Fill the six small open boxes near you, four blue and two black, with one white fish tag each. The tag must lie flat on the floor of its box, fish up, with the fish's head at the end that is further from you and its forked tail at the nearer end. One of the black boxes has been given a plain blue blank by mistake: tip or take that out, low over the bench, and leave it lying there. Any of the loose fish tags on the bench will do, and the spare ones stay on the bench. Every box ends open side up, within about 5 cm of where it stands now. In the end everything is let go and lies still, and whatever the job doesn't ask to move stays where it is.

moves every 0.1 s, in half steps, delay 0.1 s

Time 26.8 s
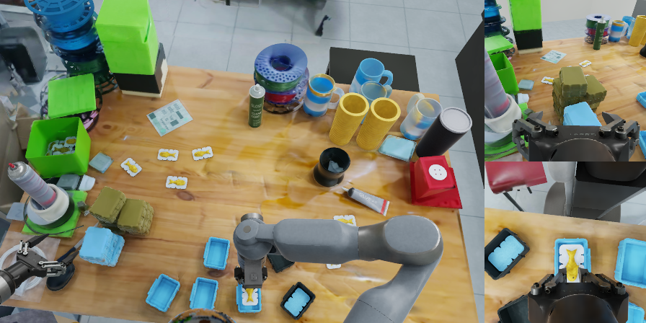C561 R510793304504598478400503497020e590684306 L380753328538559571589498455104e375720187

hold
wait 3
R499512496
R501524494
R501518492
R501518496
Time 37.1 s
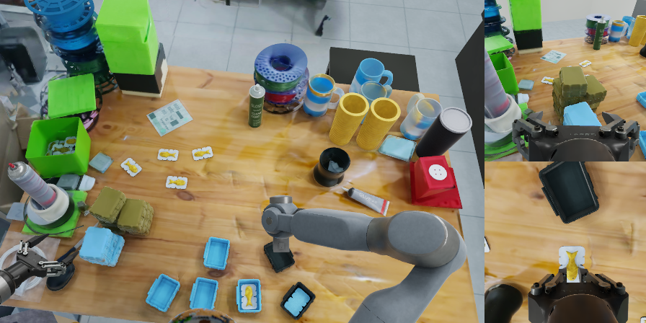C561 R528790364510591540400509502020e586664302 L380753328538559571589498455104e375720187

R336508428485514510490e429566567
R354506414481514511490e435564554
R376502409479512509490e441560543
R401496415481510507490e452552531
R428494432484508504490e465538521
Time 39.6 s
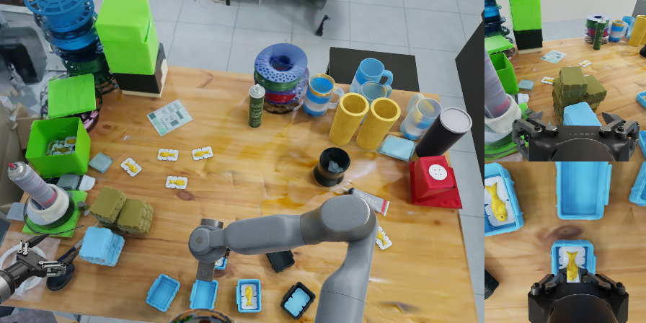C561 R484803335506598519401503517020e563691321 L380753328538559571589498455104e375720187

R500504500500502500514
R500500502500502500510
R500498502500500500507
hold
hold
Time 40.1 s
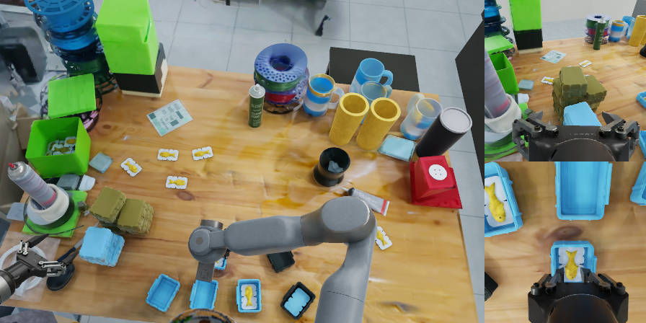C561 R484804335506598519402503517028e563693321 L380753328538559571589498455104e375720187

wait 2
R500494500
R500488500
R500478500
R500472500
R498480500
R500480500
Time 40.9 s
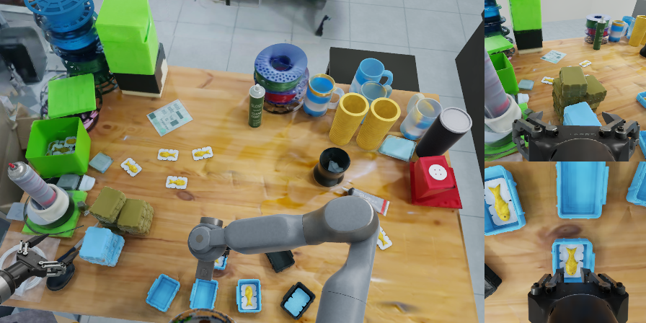C561 R484800335506598519402503518028e564691321 L380753328538559571589498455104e375720187

R500474498
R498480500
R500482500500500500540
R502476498500500500540
R498480502502498502540
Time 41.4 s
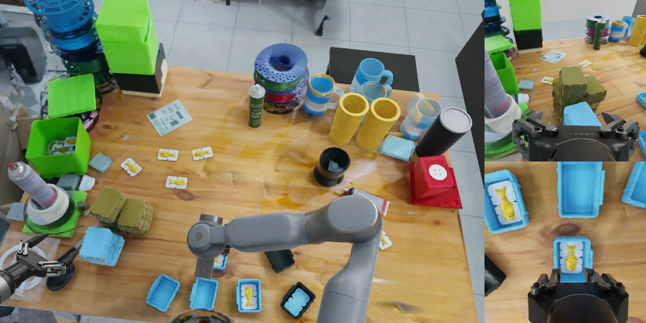C561 R484795335506598518402503518048e565689320 L380753328538559571589498455104e375720187

R498482500500498500540
R500476498500500500533e497468496
R498480502502500500520e495468497
R500492502502498500508
hold
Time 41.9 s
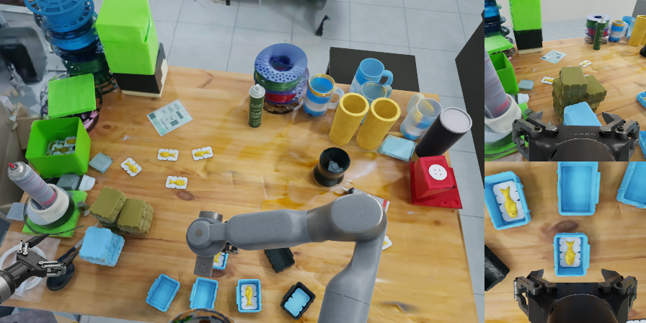C561 R484790335506598519402502518101e565684319 L380753328538559571589498455104e375720187

hold
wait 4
R518502501498502498500e508496497
R567508503491508493500e534486485
R626514502482516488500e568476468
R673514492472524488500e596468448
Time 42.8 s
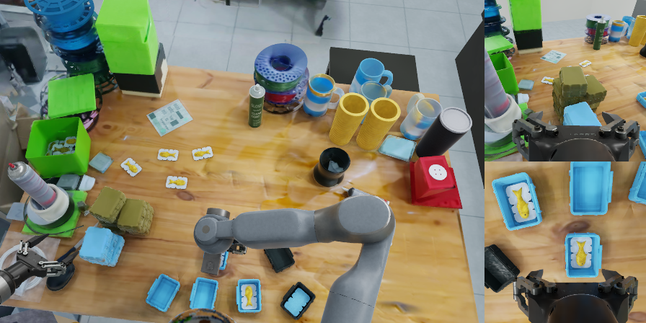C561 R494792335510599513402507520102e571682316 L380753328538559571589498455104e375720187

R693508468464532491500e615464427
R692500446462538499500e624468406
R671494421459540512500e625474387
R634488404459540524500e615486374
R589482400464540531500e599498373
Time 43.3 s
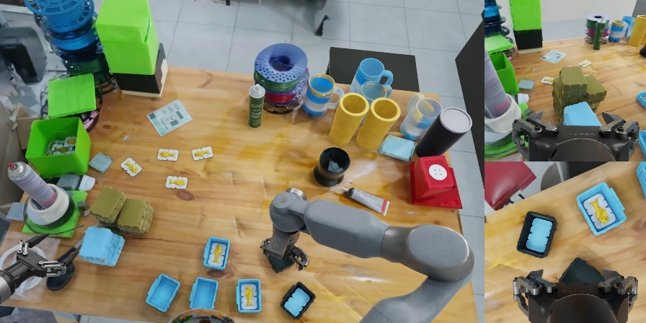C561 R539792319505596474412516544102e600675294 L380753328538559571589498455104e375720187

R550478410471538536500e582508379
R522478426477530538500e562516394
R507482449486522530500e541518419
R502490473492514517500e523510450
R501496492497506507500e507504481
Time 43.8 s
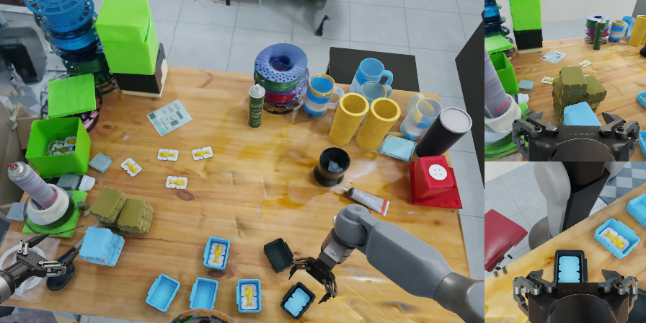C561 R548787299467584457423503564102e618677268 L380753328538559571589498455104e375720187

hold
hold
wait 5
R500512500
R500524500
R501530496
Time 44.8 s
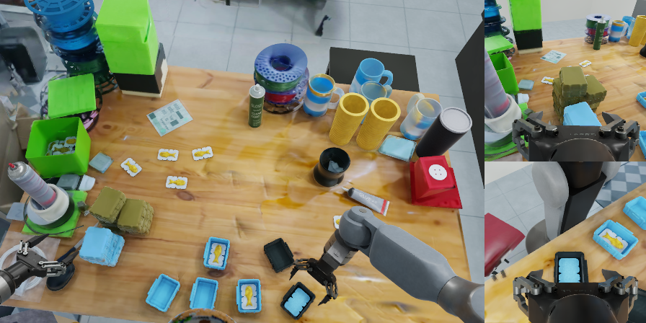C561 R548788299465583457424502565102e619678266 L380753328538559571589498455104e375720187

R501530496
R500530498500502500500
R500530498
R501530496
R502530498
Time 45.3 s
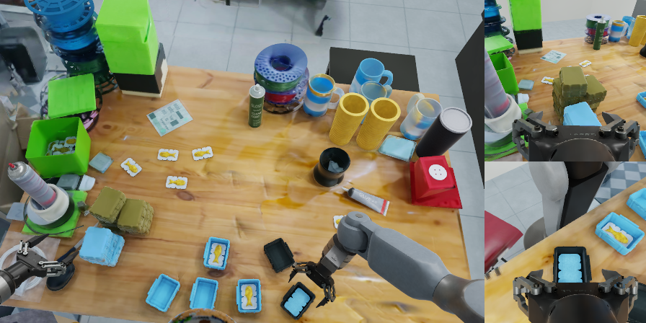C561 R548796298464583457425502566102e618680269 L380753328538559571589498455104e375720187

R500518498
R500518498
R500522500
R500518498
R500516498e502516502
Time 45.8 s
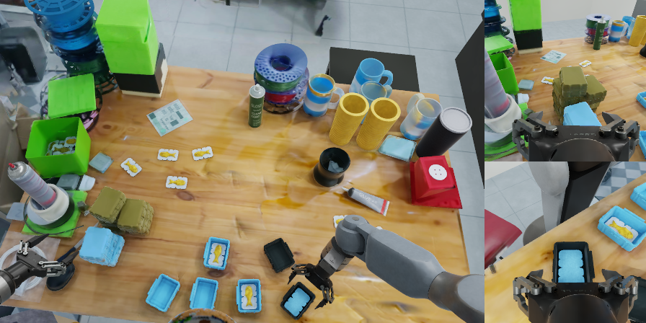C561 R548801298464583457425502566102e618682271 L380753328538559571589498455104e375720187

R500516500e502516502
R500512500
R498508500
R498504500500500500460
R498502500500500500460
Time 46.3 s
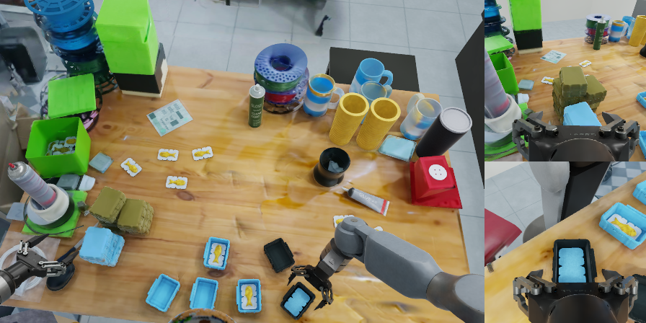C561 R548803298464583457425502566097e618684272 L380753328538559571589498455104e375720187

R500502502500500500460
R498502500500500500460
R498502500500500500460
R498502500500500500460
R498502500500500500460
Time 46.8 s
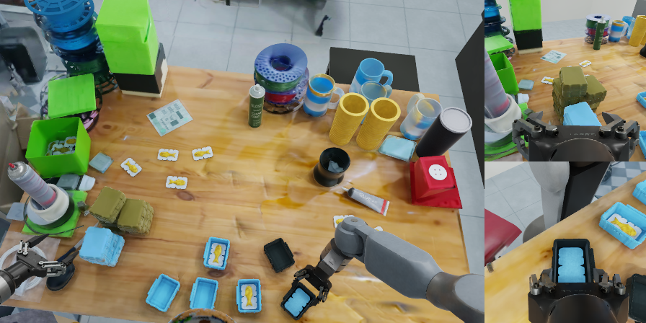C561 R548804298464583457425502566068e618684272 L380753328538559571589498455104e375720187

R498496500
R498490500
R500478500
R498470500
R498482500
R498482500
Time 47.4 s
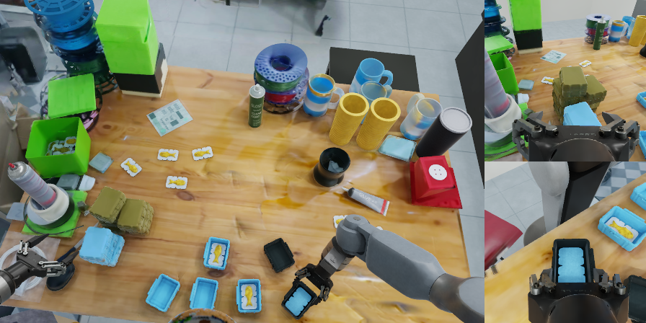C561 R549800298464583457425502567068e619683270 L380753328538559571589498455104e375720187

R498474498
R498482500
R498494500
hold
hold
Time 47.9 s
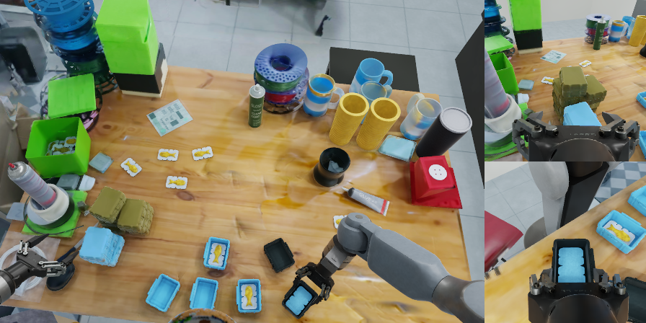C561 R549797298464583457425502567068e619682269 L380753328538559571589498455104e375720187

R498496500504492497490
R500494500505484495490
R503492506511474492490
R505492509516470488490
R505488509522470487490
R505488509525470488490
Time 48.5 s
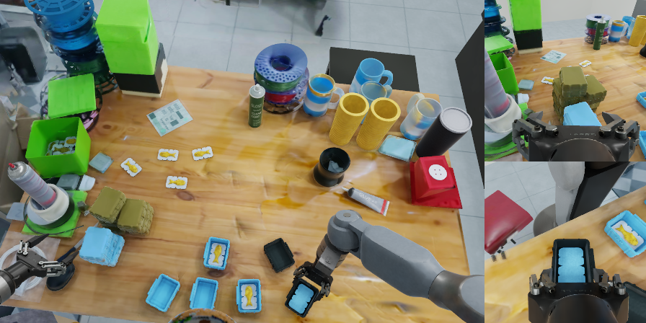C561 R550795300479590461414503552068e617679271 L380753328538559571589498455104e375720187

R506486511525472488490
R508486515525474488490
R508488517527476490490
R510488517527476492490
R508488515527476494490
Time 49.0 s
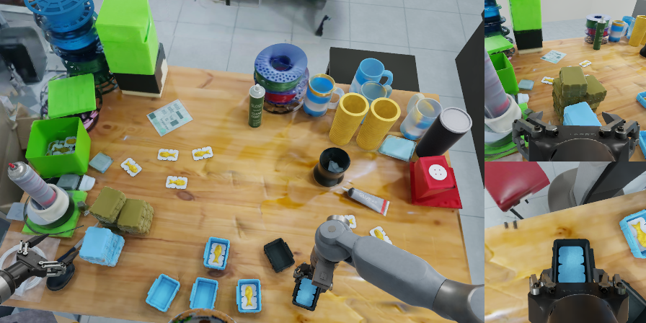C561 R554793304496598478405504532068e618677267 L380753328538559571589498455104e375720187

R508488517529476494490
R508488515530476496490
R510490515530478498490
R510492515530478498490
R508492513530478500490
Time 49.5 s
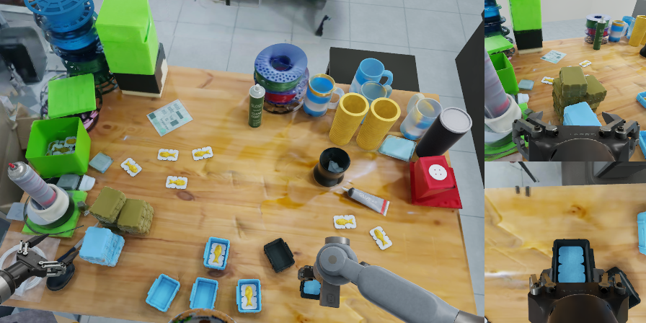C561 R559790311504599510401503510068e623683251 L380753328538559571589498455104e375720187

R506492513531480502490
R508494513531480502490
R508494513531480504490
R508494513531482506490
R508498513531482506490
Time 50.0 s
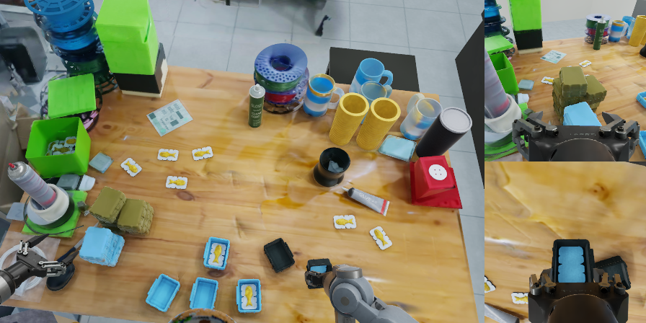C561 R563787317499591540400503491068e625701222 L380753328538559571589498455104e375720187

R508500511529482506490e455544381
R504502501515492504490e477500441
R512504502515492504490
R512498512523486507490
R515506504515494506490e484472462
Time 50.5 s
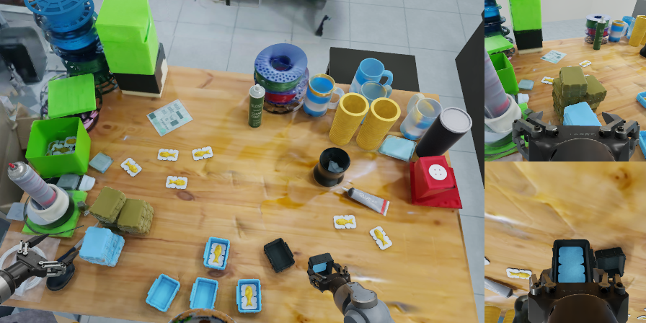C561 R564786321488579560403503477068e616711198 L380753328538559571589498455104e375720187

R513504506517492504490e493460479
R509504507519486505490
R517508504517490506490
R517506508517492506490
R511508505515492508490
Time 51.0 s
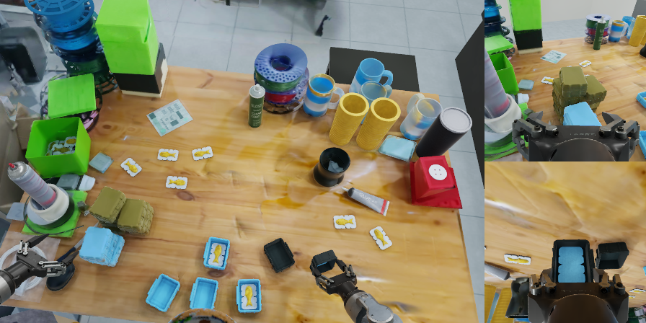C561 R566785324477566572405502468068e612706190 L380753328538559571589498455104e375720187

R513508504515492506490
R512508502511494505490
R510508503511494505490
R509506505515490506490
R511508507515490508490
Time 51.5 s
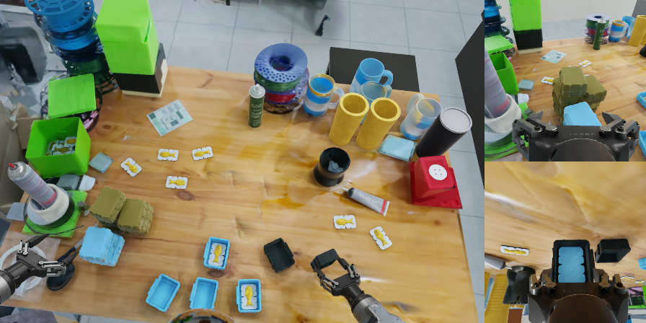C561 R567786326467554578408501460068e611706188 L380753328538559571589498455104e375720187

R513508506513494506490
R511508507513492506490
R507506507515490508490
R511508507517490508490
R508508503513492506490
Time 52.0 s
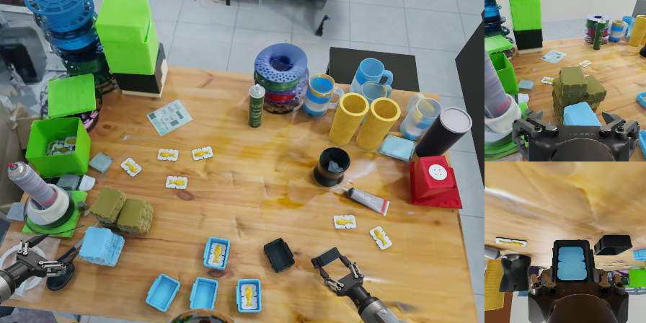C561 R568786327457539582412501453068e613708192 L380753328538559571589498455104e375720187

R511510505511494505490
R507506505513492508490
R507508503507496505490
R506508501
hold
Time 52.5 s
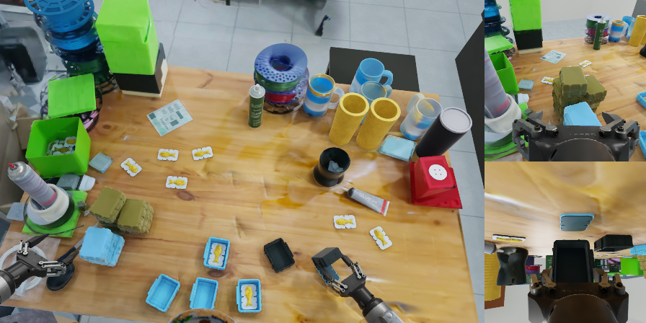C561 R570787328451529582414501449068e616710197 L380753328538559571589498455104e375720187

hold
hold
R496500503493502495490
R495498507487506492490
R487490510480512489490
R483492508474516486490
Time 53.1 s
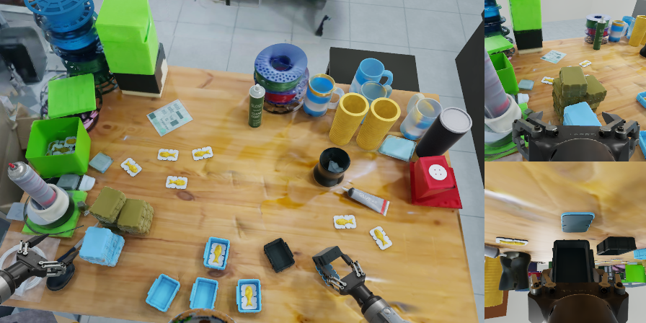C561 R570788329456538582412501452068e615709196 L380753328538559571589498455104e375720187

R475484506474514486490
R476486503472514488490
R476488501472516488490
R474490500472514488490
R471488498472514490490
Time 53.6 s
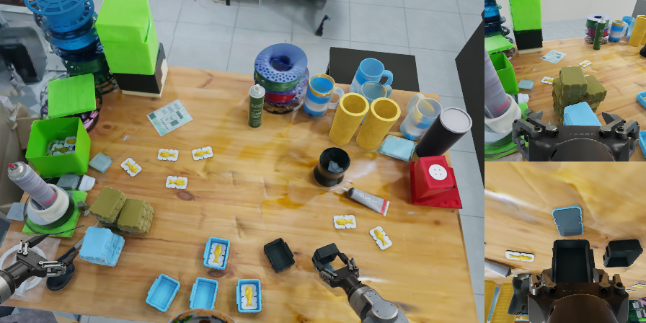C561 R568788330475562574406502467068e615707195 L380753328538559571589498455104e375720187

R477490497472514490490
R475492493471514492490
R479492491471514492490
R480496489471514492490
R482498486471516494490e523446620
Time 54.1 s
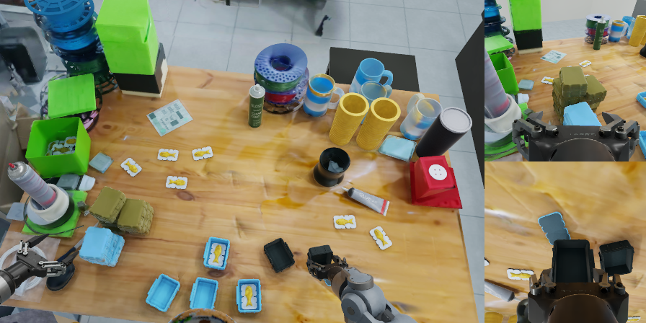C561 R563788327493585553401502484068e623703218 L380753328538559571589498455104e375720187

R484500484469516494490
R483504482469516494490
R490504485471518496490
R490504485471518498490
R492504487474518500490
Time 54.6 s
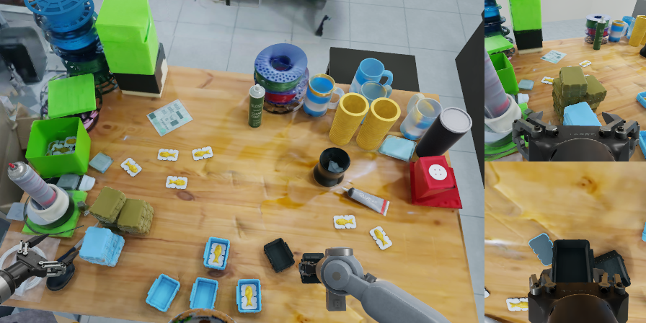C561 R558789320502597525400502500068e625690246 L380753328538559571589498455104e375720187

R492504487476518499490
R494506485476518499490e482464559
R494506485476516501490e481468551
R496508484478518501490
R495510482478518503490
